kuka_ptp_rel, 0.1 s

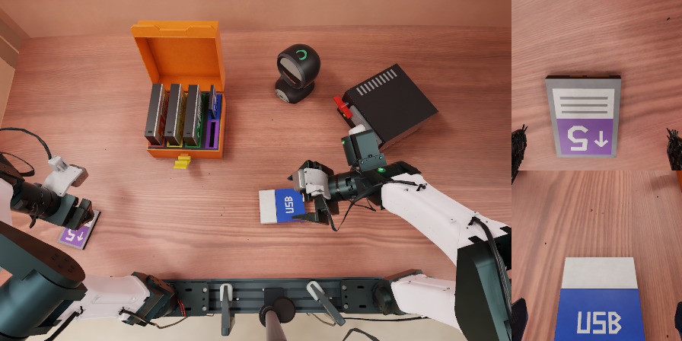R joints 16 86 38 -24 -52 -68, 218 -53 94, -3 81 -58, 100 4 -1, 90. L joints 48 98 65 -57 1 68, 199 468 78, 2 -3 -100, -33 -94 2, 90. Camera 58 28 787, 31 1 -95, -1 -100 -2

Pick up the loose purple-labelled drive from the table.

R: PTP_REL {A1 0.10, A2 0.01, A3 0.05, A4 0.04, A5 -0.16, A6 0.23}
R: GRIP(91.2)
L: PTP_REL {A1 -0.11, A2 -0.03, A3 -0.23, A4 0.11, A5 -0.08, A6 -0.05}
L: GRIP(90.7)
